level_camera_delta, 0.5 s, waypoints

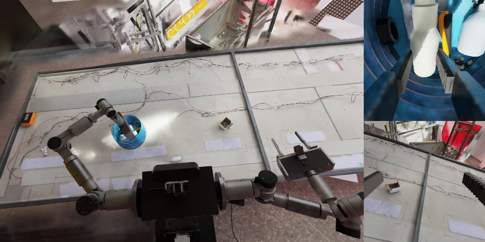R 422 744 303, -10 35 93, 94 -26 21, 92. L -348 1102 488, 9 99 7, -56 -1 83, 25. Camera 1174, -2 89 46, 100 2 0

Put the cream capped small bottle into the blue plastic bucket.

L502516502501501500475
